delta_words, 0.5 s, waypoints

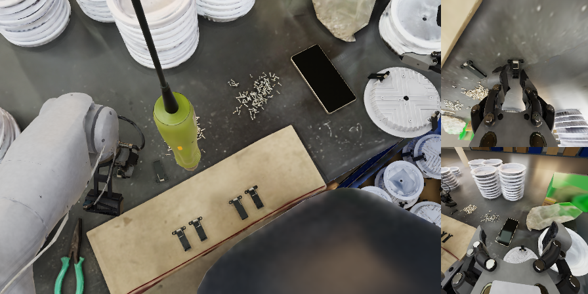R 347 552 375, -75 23 62, 63 -1 77, 121. L -219 774 188, 0 100 0, -99 0 14, 20. Camera 791, 0 96 28, 100 0 0

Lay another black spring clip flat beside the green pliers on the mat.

L near 1 tipaway 0 close 20
